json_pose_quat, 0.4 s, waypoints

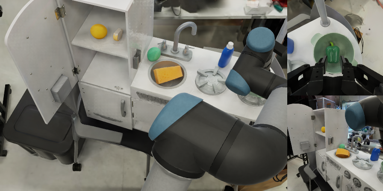R 742 -314 224, 29 -28 -91, -71 -71 -1, 28. Camera -8 61 1138, 57 3 -82, 6 -100 0
{"arm": {"position": [0.742, -0.314, 0.224], "rotation": [0.076, 0.904, -0.375, 0.192], "gripper": 0.028}}

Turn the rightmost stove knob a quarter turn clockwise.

{"arm": {"position": [0.755, -0.176, 0.231], "rotation": [0.096, 0.903, -0.383, 0.171]}}
